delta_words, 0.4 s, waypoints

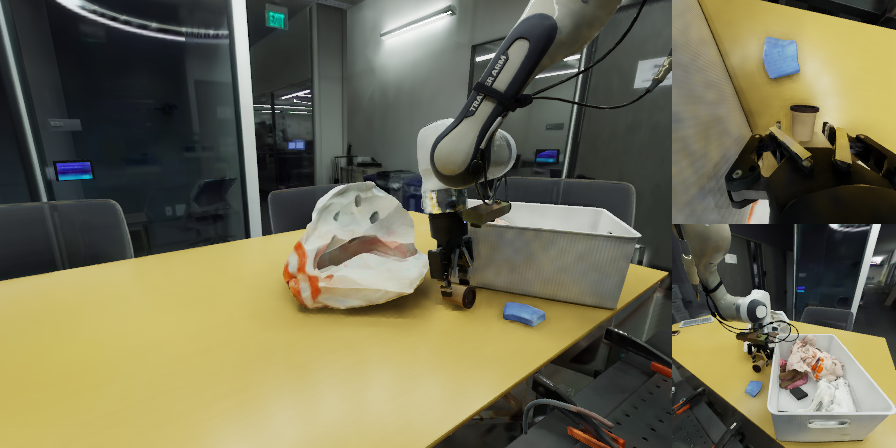R 250 311 638, 14 98 -14, -72 0 -70, 71. Camera 341, 0 25 97, 100 1 0

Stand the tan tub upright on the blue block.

R left 1 up 9 near 2 tipaway 14 tipleft 14 close 1
